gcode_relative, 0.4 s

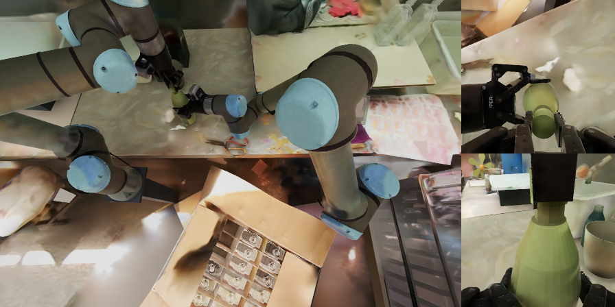R 344 232 136, 34 85 -40, 93 -38 0, 72. L 341 225 248, 5 1 -100, 38 93 2, 28. Camera -120 -24 774, 34 4 -94, 3 -100 -3

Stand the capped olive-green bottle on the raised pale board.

T1 G91 G1 X0.0 Y0.0 Z0.0 A0.0 B0.0 C0.0 S32.1
T2 G91 G1 X0.1 Y0.0 Z-2.6 A0.0 B0.0 C0.0 S0.5
